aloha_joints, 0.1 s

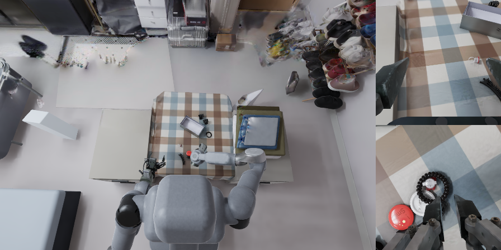R joints -10 59 -76 94 129 22 64, 363 -107 63, 28 -11 -95, -41 -91 -2, 18. L joints 111 -73 -27 -124 -9 13 -1, 311 201 230, 82 -15 -55, -17 -99 1, 88. Camera 63 1 1528, 34 0 -94, 3 -100 1
[1.938, -1.266, -0.478, -2.165, -0.157, 0.229, -0.021, 1.00, -0.183, 1.032, -1.319, 1.638, 2.250, 0.387, 1.110, 0.21]

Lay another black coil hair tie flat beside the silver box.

[1.938, -1.266, -0.478, -2.165, -0.157, 0.229, -0.021, 1.00, -0.197, 1.062, -1.315, 1.603, 2.253, 0.416, 1.131, 0.21]
